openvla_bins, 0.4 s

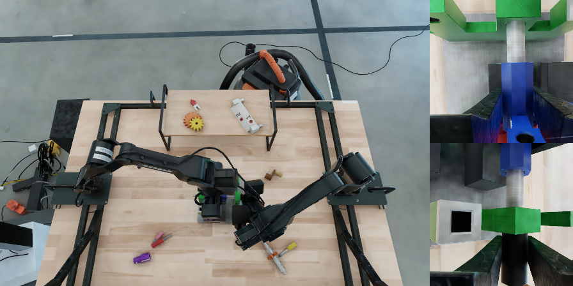R 102 191 963, -32 -27 91, 1 -96 -28, 20. L 11 186 967, 28 47 84, -5 88 -47, 24. Camera 1042, -2 -43 -90

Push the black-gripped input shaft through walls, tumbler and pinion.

128 128 128 128 128 128 26 129 128 127 128 130 127 117
